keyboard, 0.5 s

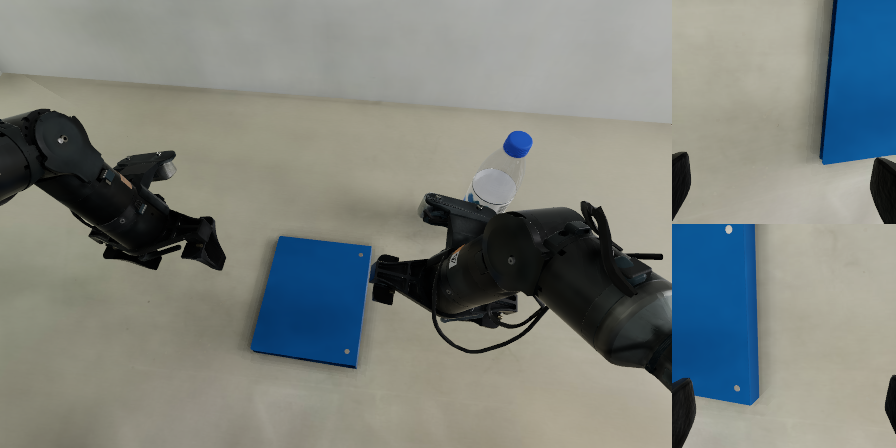R 103 496 179, -22 96 15, 96 24 -15, 99. L -199 497 236, 32 95 -7, 93 -32 -15, 98. Camera 622, 0 86 50, 100 0 0

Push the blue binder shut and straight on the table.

esc
